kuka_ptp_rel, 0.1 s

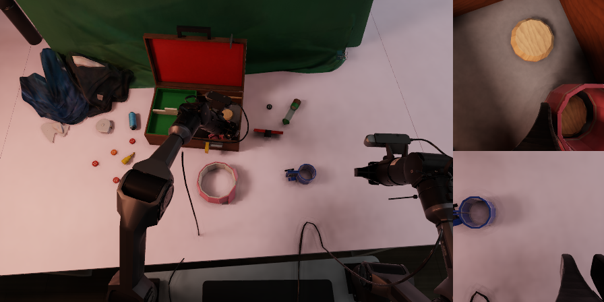R joints -8 68 -51 2 61 -4, 243 -325 169, 30 -3 -95, -11 -99 0, 20. L joints -20 129 -101 -19 45 21, 472 47 47, 26 -35 -90, -55 -82 16, 56. Camera -2 56 903, 42 -1 -91, -7 -100 -2

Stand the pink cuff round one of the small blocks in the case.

L: PTP_REL {A1 0.01, A2 -0.03, A3 0.12, A4 -0.03, A5 -0.08, A6 0.05}
L: GRIP(49.5)
